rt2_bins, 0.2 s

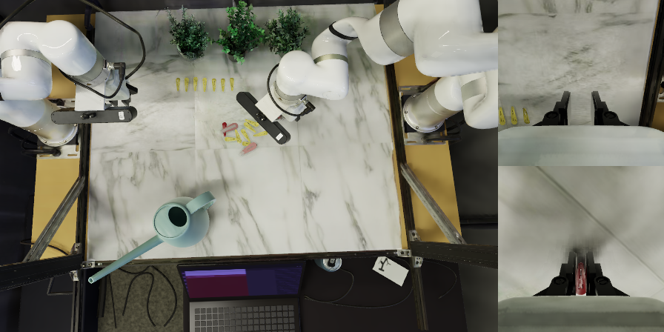R 16 -121 16, 0 0 -100, -75 -66 0, 9. L 29 316 127, 0 0 -100, 1 100 0, 23. Camera -310 -8 967, 17 -1 -98, -4 -100 0

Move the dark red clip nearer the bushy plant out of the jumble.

0 128 128 128 128 128 128 186 128 128 128 128 128 128 187
